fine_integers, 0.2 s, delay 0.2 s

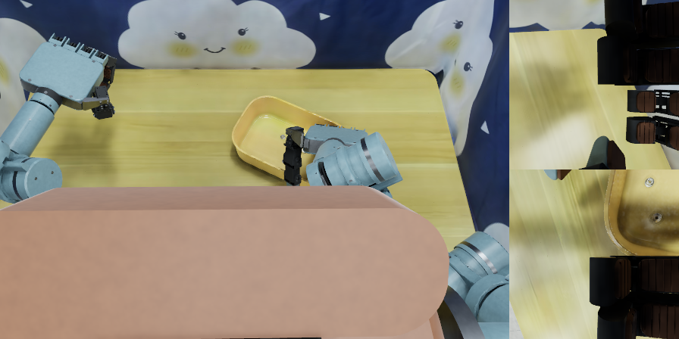R 378 -147 70, -57 16 -81, -55 65 52, 142, tips -77 -43 123, -125 -203 93, -99 -215 89, -14 -81 61, 5 -92 53. L 508 272 167, 2 16 -99, 100 9 4, 18, tips -72 83 100, -69 107 104, -47 120 105, -12 82 60, 8 91 52. Camera 8 -14 846, 44 -2 -90, -1 -100 1
37823,-14703,6974,10137,-23916,-5363,14200,-7726,-4325,12340,-12460,-20270,9296,-9892,-21470,8900,-1408,-8131,6128,537,-9203,5261,50765,27249,16741,-20508,-22470,-2060,1818,-7168,8256,9990,-6919,10733,10423,-4738,12017,10502,-1209,8213,6029,828,9143,5237

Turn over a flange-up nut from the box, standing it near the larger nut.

38059,-14343,6845,9778,-24334,-5998,14500,-7707,-4329,12336,-12461,-20270,9295,-9874,-21441,8931,-1409,-8144,6156,537,-9212,5285,50765,27235,16743,-20499,-22469,-2077,1936,-7116,8268,9960,-6915,10720,10412,-4712,11942,10464,-1212,8247,6106,829,9164,5297
